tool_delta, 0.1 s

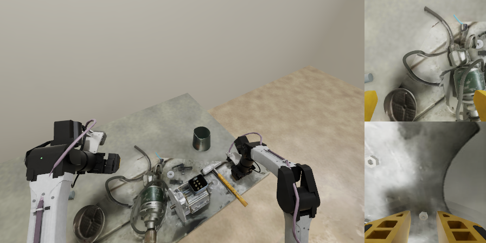R 306 859 441, 0 100 1, 88 0 48, 24. L -276 554 331, 3 87 50, 100 0 -5, 94. Camera 874, 1 72 69, 100 -2 0

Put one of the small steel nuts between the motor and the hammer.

R504502500500500500501 L500500500
